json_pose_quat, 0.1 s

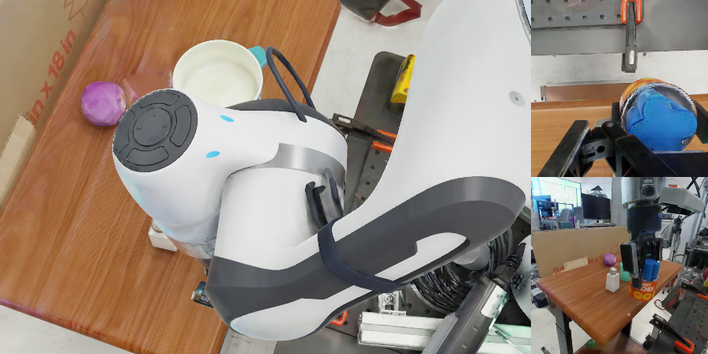R 388 160 91, -19 2 -98, -3 100 3, 64. Camera 304 309 870, 13 -32 -94, -93 -37 0
{"arm": {"position": [0.388, 0.160, 0.091], "rotation": [0.096, 0.016, -0.995, -0.012], "gripper": 0.064}}

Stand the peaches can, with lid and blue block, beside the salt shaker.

{"arm": {"position": [0.434, 0.187, 0.080], "rotation": [0.104, 0.006, -0.995, 0.000], "gripper": 0.024}}
